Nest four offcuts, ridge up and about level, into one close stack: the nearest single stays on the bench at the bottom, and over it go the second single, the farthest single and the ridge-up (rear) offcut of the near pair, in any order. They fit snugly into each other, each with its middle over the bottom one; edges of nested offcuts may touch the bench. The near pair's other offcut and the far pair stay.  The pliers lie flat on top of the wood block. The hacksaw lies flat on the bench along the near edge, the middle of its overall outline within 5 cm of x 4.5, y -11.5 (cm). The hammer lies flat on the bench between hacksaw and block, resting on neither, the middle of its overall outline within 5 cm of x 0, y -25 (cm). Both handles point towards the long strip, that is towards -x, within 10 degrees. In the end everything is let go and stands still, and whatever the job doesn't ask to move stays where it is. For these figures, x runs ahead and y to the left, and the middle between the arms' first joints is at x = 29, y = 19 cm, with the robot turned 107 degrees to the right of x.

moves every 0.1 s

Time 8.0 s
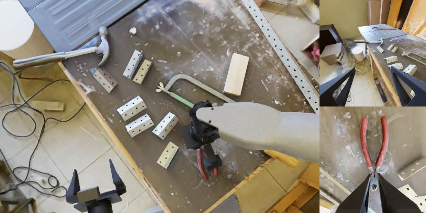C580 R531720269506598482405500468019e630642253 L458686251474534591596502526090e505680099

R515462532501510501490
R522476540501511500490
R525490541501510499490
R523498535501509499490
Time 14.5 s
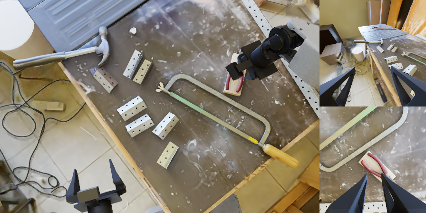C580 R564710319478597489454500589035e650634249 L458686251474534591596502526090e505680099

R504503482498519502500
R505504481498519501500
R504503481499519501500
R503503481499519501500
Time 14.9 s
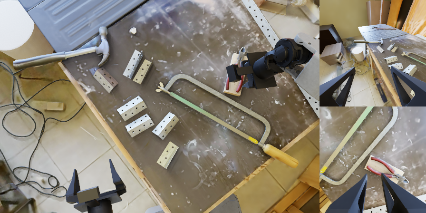C580 R564709312472596495483500599035e657637242 L458686251474534591596502526090e505680099

R503504480499519501500
R504505480499520501500e513516477
R503505479499519502500e512518475
R503507478499519502500
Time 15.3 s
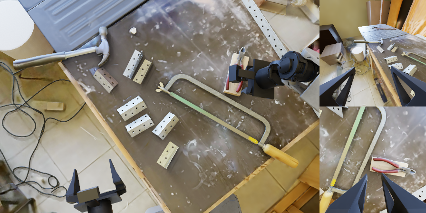C580 R563708307469595505512499599035e661641235 L458686251474534591596502526090e505680099

R503509475498519501500
R502511475498519501500
R500512475498519501500
R503507485499520501500e520457517
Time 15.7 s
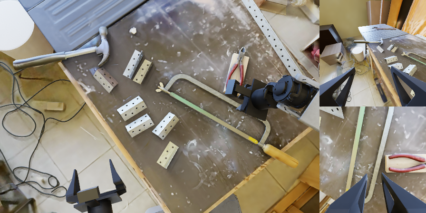C580 R562715296468595507531504595035e665642230 L458686251474534591596502526090e505680099

R509497501503523500500e516471509
R510498503503521500500e512482503
R508506496501514499500e507489501
R505512492499505499500
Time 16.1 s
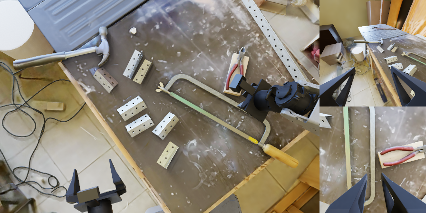C580 R564715296471594516550501586035e669635233 L458686251474534591596502526090e505680099

R502508498
R500504504
R500505504e499490508
R501504502e500487510
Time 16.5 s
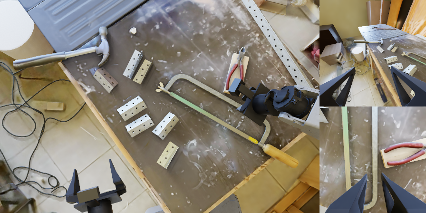C580 R564719295471594515550502587035e669634233 L458686251474534591596502526090e505680099

R501498503
R500492509
R501495507
R502500502
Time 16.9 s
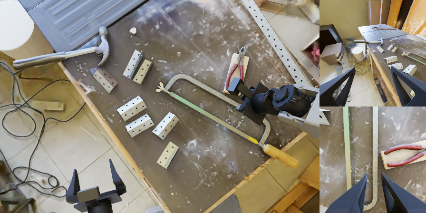C580 R563717296470594516550501587035e668633235 L458686251474534591596502526090e505680099

R502501500
R502500501
R501500501
hold
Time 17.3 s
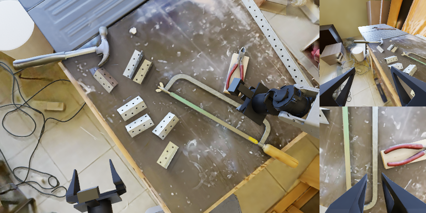C580 R564718296470594516550501587035e668632235 L458686251474534591596502526090e505680099

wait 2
R502505501
R503509501500501500500
R503510500
R501509498e499493506
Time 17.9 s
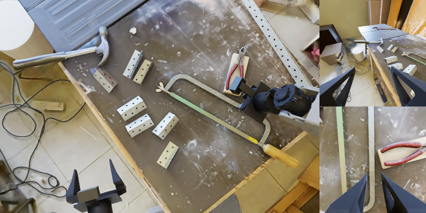C580 R565720297471594517551500586035e668632235 L458686251474534591596502526090e505680099

R501507497e499490508
R500503501
R496498509
R497500506
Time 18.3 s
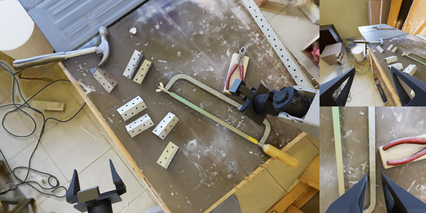C580 R566723297471594517551500586035e668630237 L458686251474534591596502526090e505680099

R498503500e498493507
R498504497e498491508
R497499500
R496496504
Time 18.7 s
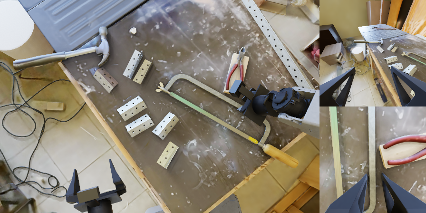C580 R566724297471594517551500586035e668628239 L458686251474534591596502526090e505680099

R497499500
R497500499
R498500499
hold
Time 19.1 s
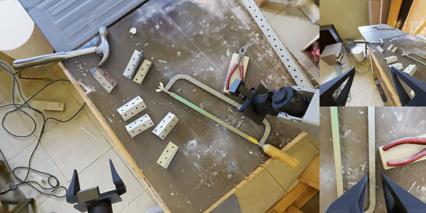C580 R566723297471594517551500586035e668628239 L458686251474534591596502526090e505680099

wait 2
R498502498
R497503496
R498503497
R499504497
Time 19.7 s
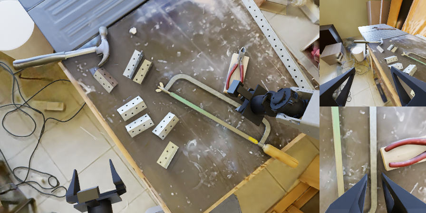C580 R565724296471594517551500586035e667629239 L458686251474534591596502526090e505680099

R500503499
R500502499e499495504
R501502500e499494504
R501501500
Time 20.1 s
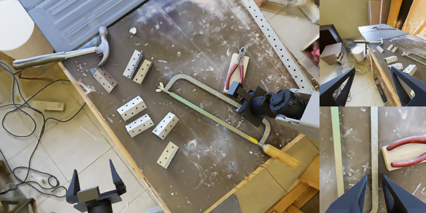C580 R565725296471594517551501586035e667628240 L458686251474534591596502526090e505680099

hold
R500501500
R501502499500501500466
R500502499500501500466
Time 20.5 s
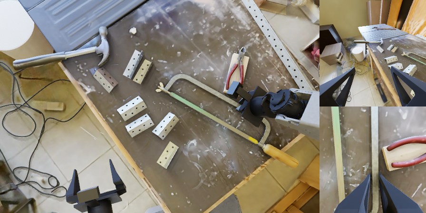C580 R564725296470594516551501586019e667628240 L458686251474534591596502526090e505680099

R501502500500500499480
R501501500500500500485
R500501501500500500485
R501501500500500500485
R501495500
R501489500
R501477500
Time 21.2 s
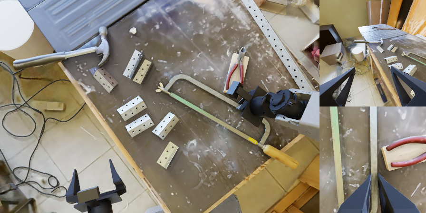C580 R565725295472594517551500586016e667627240 L458686251474534591596502526090e505680099

R501466500
R499456505
R497452510
R497467508
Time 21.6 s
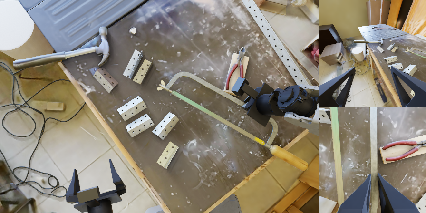C580 R566712295472595516551500586016e670623239 L458686251474534591596502526090e505680099

R498484504e502490503
R499496500e500494503
R497494501
R496491505
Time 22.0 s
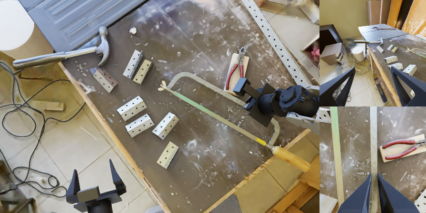C580 R566712295473595516552501586016e671621240 L458686251474534591596502526090e505680099

R495490506
R497494503
hold
hold
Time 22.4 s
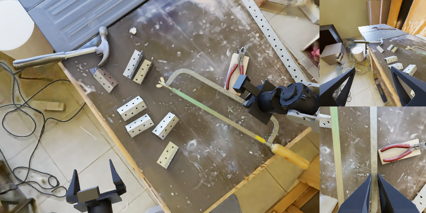C580 R565710296471594517551500586016e671621240 L458686251474534591596502526090e505680099

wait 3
R497500490500492500490
R496500481500484500490
R494499477500480500490
R494497481501481500490
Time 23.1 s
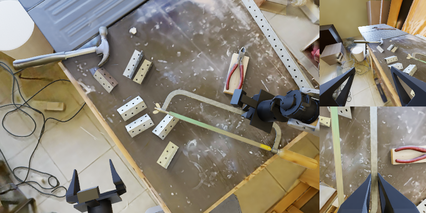C580 R564711287468594508532502595016e672618240 L458686251474534591596502526090e505680099

R494496484502481500490
R493496482501480500490e501500499
R494498480501480500490e501505497
R494501479501481500490
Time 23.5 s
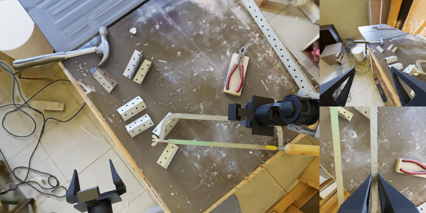C580 R561708281466594502504499600016e672617241 L458686251474534591596502526090e504680099

R497508472498481499490 Le494499498
R495505475499481499490e498508498 Le494499498
R491501483502481501490e497513497
R489505480502480502490
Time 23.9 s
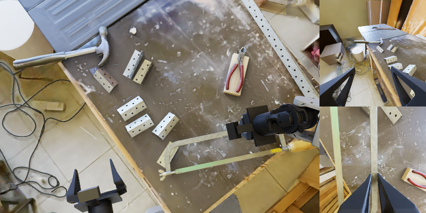C580 R560709275467594495481498598016e672618240 L458686251475534591596502526090e503680098

R495515472498480500490 L500506514497506499500
R496515475498482499490 L501511528493512499500
R495509487500488499490e495518495 L498508529494511500500
R492507499502488501490e494522494 L496503531494511502500
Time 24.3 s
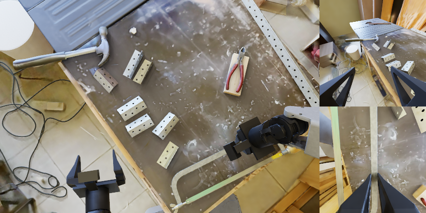C580 R558713266470594485455500589016e669621241 L459690260487542590599503513090e492684107

R495516495500485501490e492523495 L500508533491513501500
R501523485497487499490 L500511526492511500500
R502524485497495498490 L494504529493510502500
R499518493 L496508531490512502500
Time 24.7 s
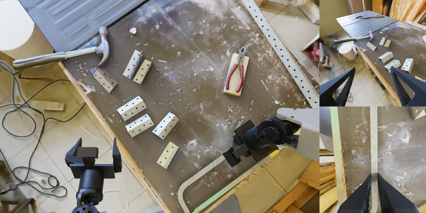C580 R559721262473594479444502583016e667627240 L460695270502553585600503496090e477685118

R496509502e497515494 L498509524492510502500
R497507501e498515492 L493502528493510504500e454493534
R499510496 L496507530489512504500
R502513489 L498510523490510502500e459490533
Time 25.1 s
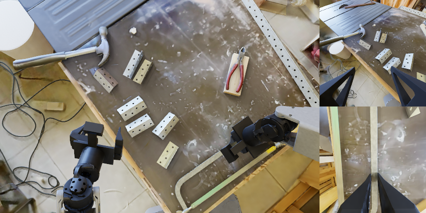C580 R558722264472594481444500583016e667630239 L462700279513564576598503481090e462683131

R500508494 L491503528491509505500e457486540
R498504498 L492505531489512506500
R497502501500500500520 L495512535485514507500e449474557
R498501500500500500520 L491509539485514509500e449468565
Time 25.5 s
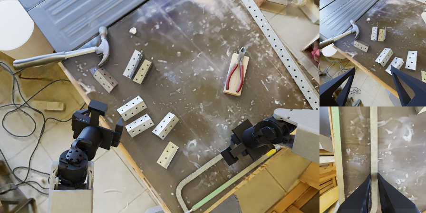C580 R558724263473594480444501583025e667630238 L463703288520574565594504467090e449678145

R498486499500500500518 L490507540485515510500e451464568
R499473499e507494497 L488508541484515511500e450456572
R500474500e508495496 L488507535485513510500e451453564
R510479510501501500508 L487507534485512511500e449446565
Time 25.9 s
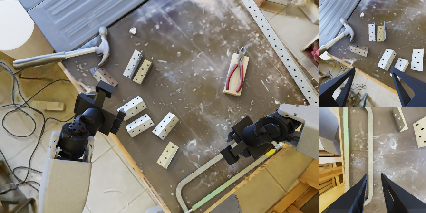C580 R555712264470593480443499582036e668628238 L464706296522582553589506454090e438670160

R517481511499501500508 L484506533485512512500e452441567
R520476515 L481507534484513513500e459440570
R514483514 L479504530487510512500e468448560
R514487518500501501507 L479505531487510513500e475449562
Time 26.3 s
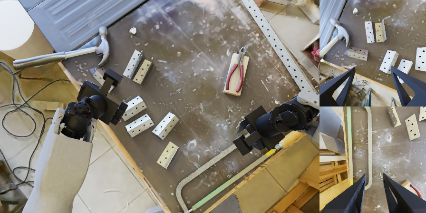C580 R561704270470593480444500583043e673623237 L465709302521588543583506445090e431661172

R519491520499500501507 L479504531486511513500e482450563
R525491524498501501500 L480504533486511514500e489452565
R522494522 L481501529489509513500e493458556
R520494523500502500507 L483502529489509513500e499461555
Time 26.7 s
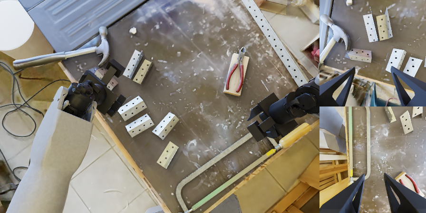C580 R569700278468592478444500583049e675620236 L462712306516594530578507437090e428651185

R522495524499501500507 L484503529489509513500e504463554
R523494526 L490503528490510513500e510468552
R521497522e504500496 L493501524493508510500e510475542
R518496519500501500500e503501496 L494499519497505506500e509484527
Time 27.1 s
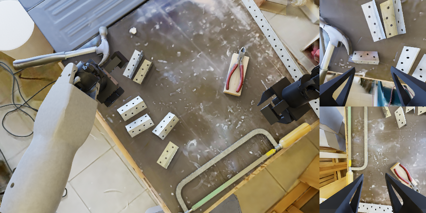C580 R575695288466592478443499582054e676617236 L459715313506598518570508429090e430643198

R515500515 L496497514
R515506508498501500500 L499502505
R513504509 L495508499
R511502508 L496509499
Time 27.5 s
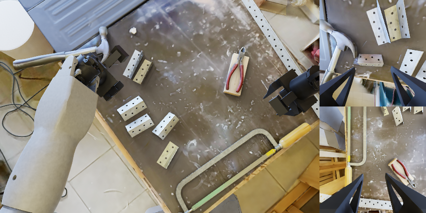C580 R578694291465591476443500582054e677617235 L459714316506598519569509428090e432642202

R509502507 L498506500
R507502505 L498504500
R507502505 L499503500
R507502506499501500500 L500504501
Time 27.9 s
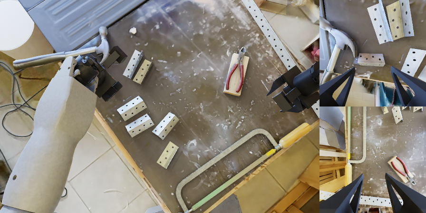C580 R581694293465591476443500582054e677617235 L458716316506598519569509428090e432642202

R507502506 L499504501
R506502504 L499504500
R504503501 L499503499
R503504500 L499502499
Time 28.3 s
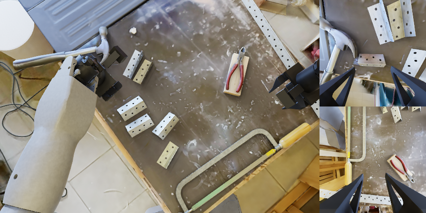C580 R582693295465590476443500582054e677616235 L458716316506598519569509428090e432642202

R502505500 L499502499
R502505500 L499502500
R501503499 L499501500
R501502499 L499501499
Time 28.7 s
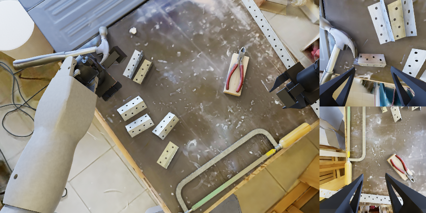C580 R583693295465590476443500582054e677616235 L457717316506598519569510428090e432642202

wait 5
L500504503
L501509505499502501500
L501511505
L502508504
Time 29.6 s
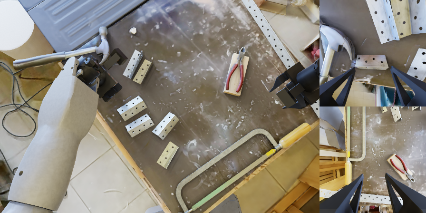C580 R583693295465591476444500583054e677616235 L457721316505598517568509427090e434643203

L500503505
L497501506
L496502505499500499500
L498503504499500498500
